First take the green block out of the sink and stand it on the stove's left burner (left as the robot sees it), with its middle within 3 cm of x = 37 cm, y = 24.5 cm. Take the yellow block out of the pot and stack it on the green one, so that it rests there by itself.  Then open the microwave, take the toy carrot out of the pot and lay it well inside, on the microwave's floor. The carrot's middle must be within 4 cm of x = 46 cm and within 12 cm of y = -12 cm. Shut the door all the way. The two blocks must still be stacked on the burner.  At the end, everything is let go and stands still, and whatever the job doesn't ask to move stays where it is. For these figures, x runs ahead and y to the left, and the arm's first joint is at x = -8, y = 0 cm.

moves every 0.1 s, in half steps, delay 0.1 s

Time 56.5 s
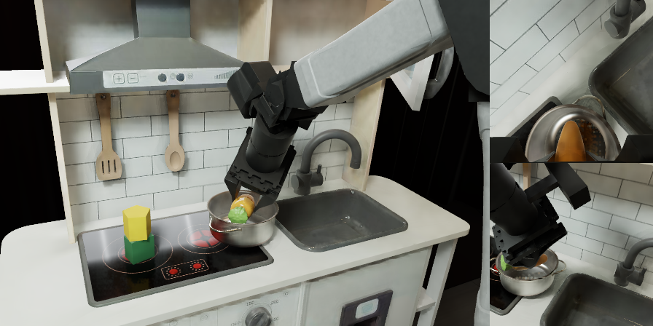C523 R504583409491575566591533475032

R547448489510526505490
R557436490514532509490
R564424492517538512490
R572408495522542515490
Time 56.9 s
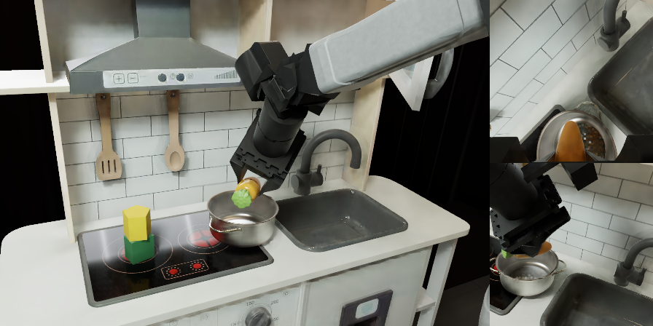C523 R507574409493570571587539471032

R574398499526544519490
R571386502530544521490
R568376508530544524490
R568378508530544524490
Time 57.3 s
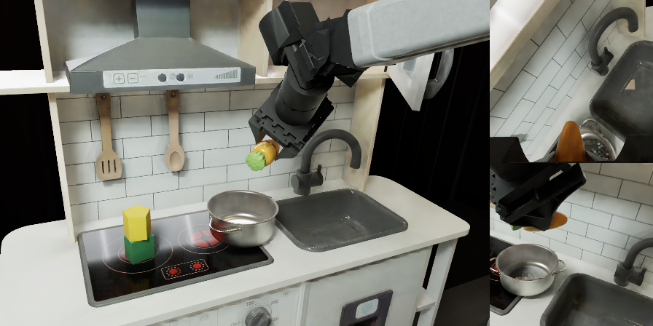C523 R513557410498558581577552464032

R572376509532546525490
R570370511533546526490
R570368511533546526490
R560380520532542525490
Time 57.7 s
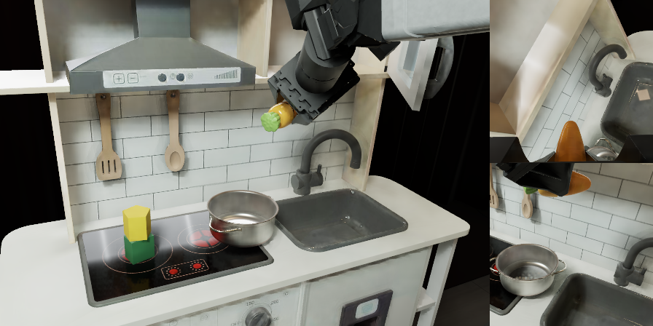C523 R520541413507546588564566460032

R551398528528538523490
R541412535525530523490
R533416541523526525490
R523444533518520519490
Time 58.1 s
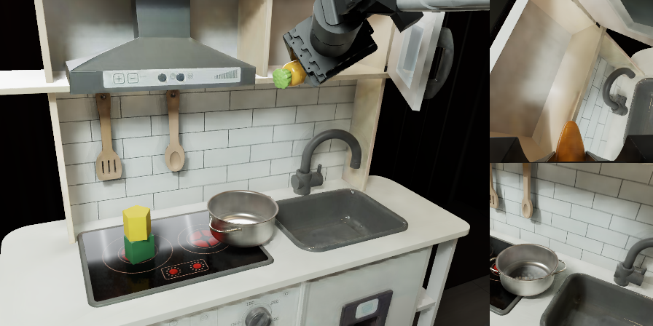C523 R524526417515536592551577462032

R516466523512514513490
R514484512508510509490
R514484509507510507490
R514484509507510507490
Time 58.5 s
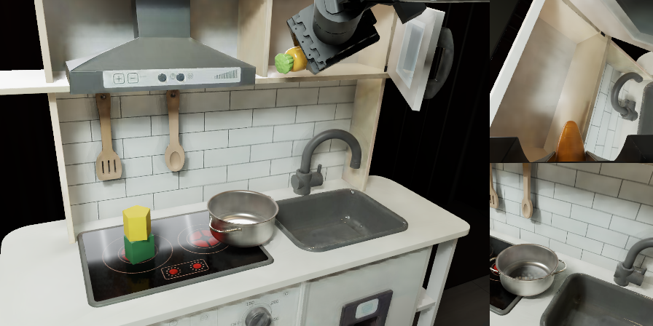C523 R525523420517533593547580463032

R514484509507510507490
R513484507508508506490
R510484505507506504490
R504488502506504503490
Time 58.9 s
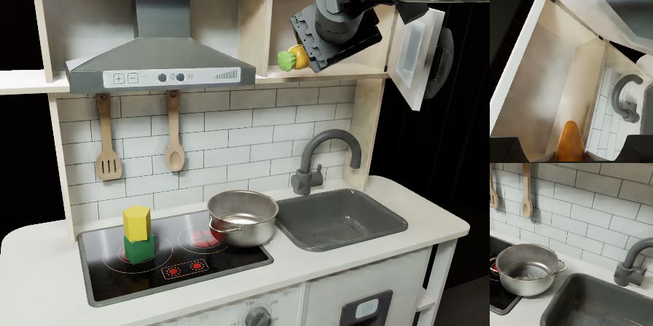C523 R526521421519532593544582463032

R503494500
hold
hold
hold
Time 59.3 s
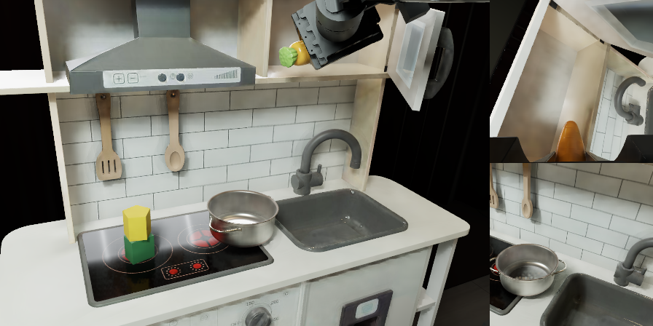C523 R527520421520530593543583464032

hold
R502492517503502506490
R505482537507508510490
R507480565511514514490
R505484584514516517490
R504504586509516516490
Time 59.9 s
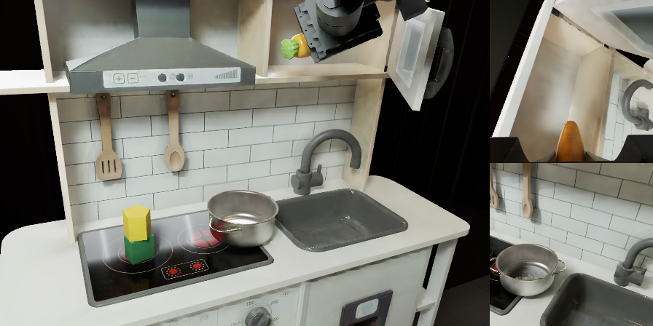C523 R528518427524528593537586465032

R503518582507516513490
R496524572504514510490
R491528563504512507490
R493518539503508506490
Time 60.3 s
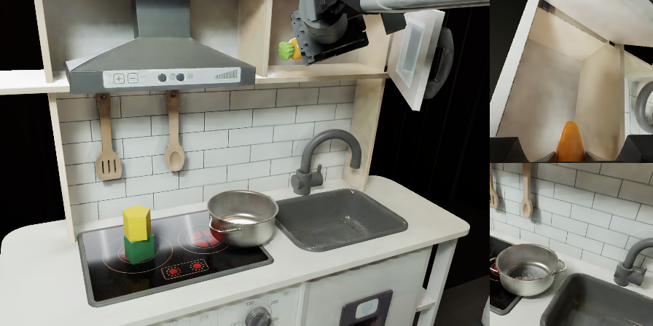C523 R529522439530527591530588464032

R499524523500506503490
R502526511499504501490
R503532509497504500490
R501544507494502497490
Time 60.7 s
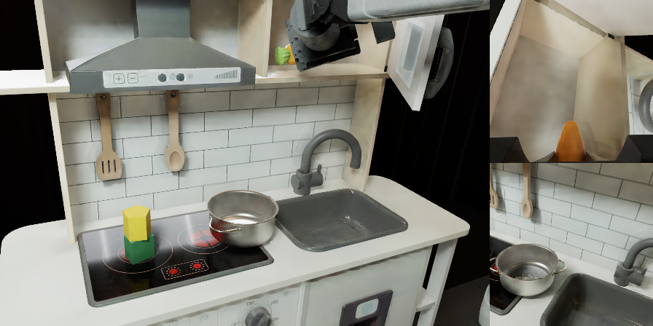C523 R528524443532527591527589464032

R500530508496502498490
R498514510499502499490
R498512510
R498510507
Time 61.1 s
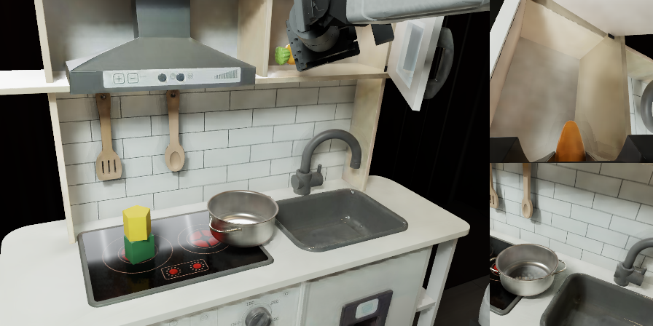C523 R528524443532526591526590465032

R498508507
R497508506
R496510507
R497510506
R497508506
R497504503
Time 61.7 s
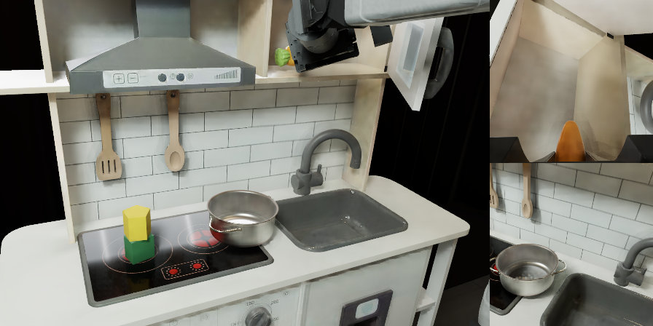C523 R528525444533527591526590464032

hold
hold
hold
hold
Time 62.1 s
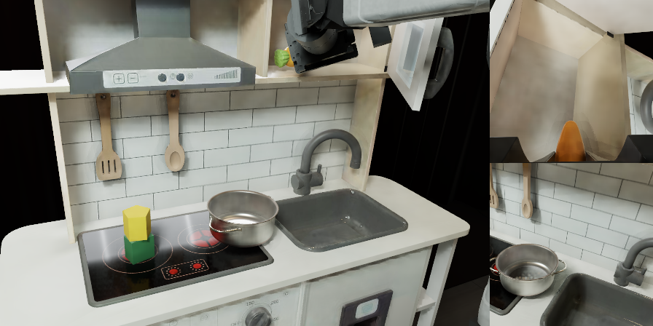C523 R528525444533527591526590464032

hold
R500490489497498500514
R501478477497498500514
R500490467494498497514
R497512456489496494500
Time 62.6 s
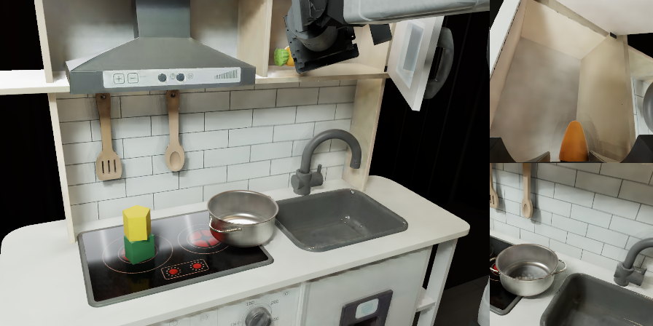C523 R528524444533526591526590465046

R497508445487492493500
R495498431486486491500
R493488416488482487500
R492484406488480481500
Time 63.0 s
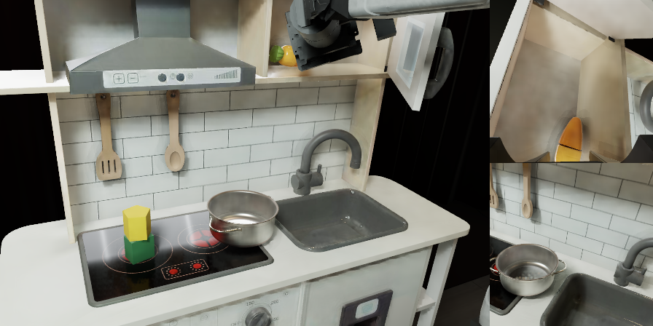C523 R528521440532526591527590465046

R487494399487478474500
R483506398484478468500
R477520403484478468500
R479528416485480470500
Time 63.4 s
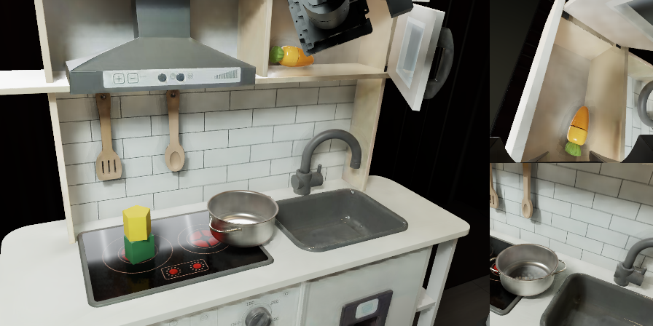C523 R525514429526523594535589469046

R484532427485484473500
R489530439488486476500
R495530447488490478500
R496530455488490481500
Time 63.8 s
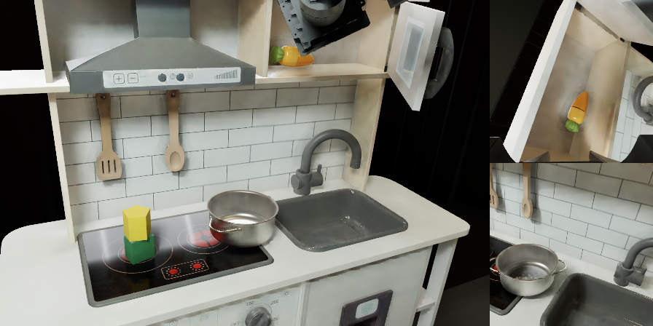C523 R521513421520522595543586471046

R496528460489492483500
R494530462489492483500
R494530462489492483500
R494530462489492483500
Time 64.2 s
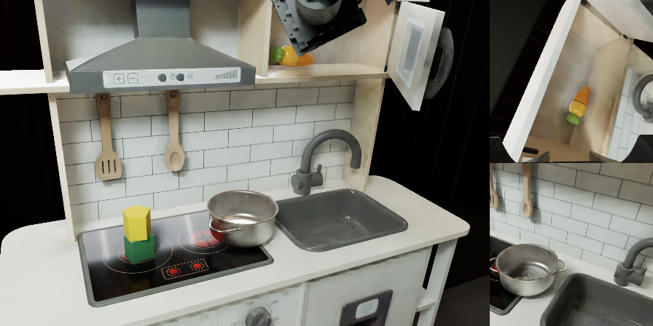C523 R518513419518522596546585473046

R495530463489492483500
R501530466489492483500
R505530470489494483500
R509530472489496486500
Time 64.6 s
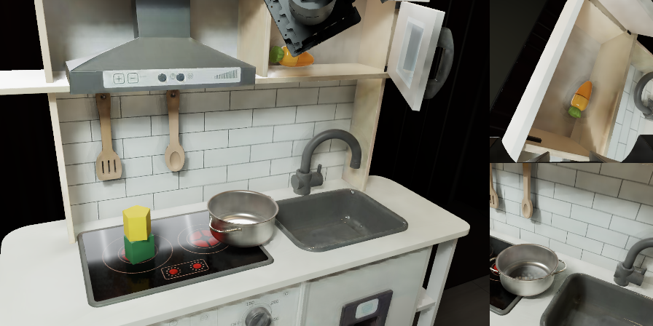C523 R516513417516521596548584474046

R509530472489496486500
R508528473490496487500
R508528473490496487500
R506524478490496490500
